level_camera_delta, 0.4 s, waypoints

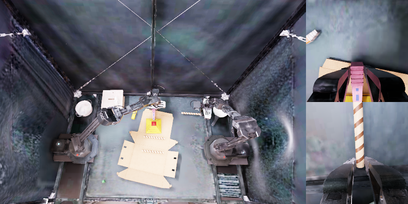R 384 1213 481, -26 97 0, 9 2 100, 11. L 29 1216 522, -2 99 15, 100 3 -2, 21. Camera 1250, 2 90 43, 100 -2 0

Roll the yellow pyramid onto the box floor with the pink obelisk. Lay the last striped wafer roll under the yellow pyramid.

R444497475504499502489 L502468494506501499479
